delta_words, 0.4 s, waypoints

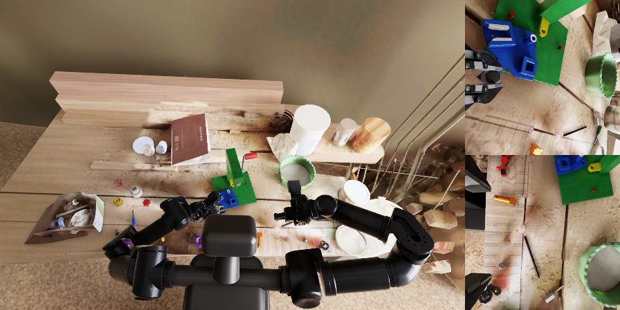R 270 1058 379, -1 98 18, 100 0 5, 107. L -34 1215 478, 63 71 33, 47 -1 -88, 20. Camera 1276, 2 83 56, 100 -2 0

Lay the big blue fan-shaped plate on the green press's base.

R right 0 tipaway 0 L right 5 up 1 away 1 tipaway 0 close 14
